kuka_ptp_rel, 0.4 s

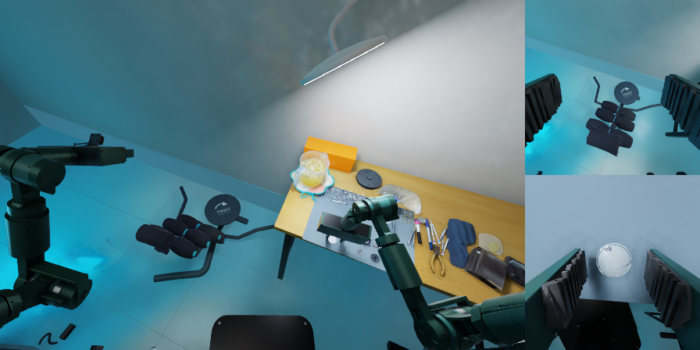R joints -88 96 93 -98 -11 89 30, 426 -269 30, 21 -6 -98, -33 -94 -1, 45. L joints 57 79 -85 -117 0 103 -17, 552 448 340, 74 -2 -67, -3 -100 0, 80. Torso joints 60. Base. Camera 59 1 830, 64 0 -77, 0 -100 0

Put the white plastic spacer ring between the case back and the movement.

R: PTP_REL {A1 0.96, A2 -1.09, A3 -1.52, A4 -3.00, A5 0.77, A6 4.34, A7 0.63}
R: GRIP(43.8)
